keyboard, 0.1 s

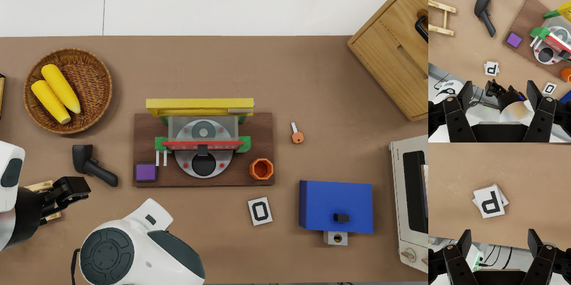R -187 696 -147, -14 98 -15, 99 15 7, 74. L -258 468 -46, 0 100 0, 85 0 53, 77. Camera 870, -1 99 13, 100 1 0

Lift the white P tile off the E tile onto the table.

R> a4 f9 s3 i1 q1 l1
